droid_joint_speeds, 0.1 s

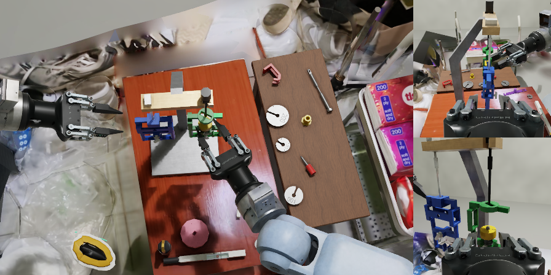R joints -53 46 -27 116 36 -2 38, 468 -41 263, 90 36 -25, 37 -93 0, 38. L joints -2 -34 46 -75 -48 -5 69, 486 134 308, -5 -87 -50, -100 6 0, 38. Camera 108 6 1352, 30 -4 -95, -13 -99 0

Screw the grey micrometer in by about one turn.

[0.06, -0.22, 0.03, 0.00, 0.13, 0.08, -0.42, 0.63, 0.00, 0.00, 0.00, 0.00, 0.00, 0.00, 0.00, 0.63]
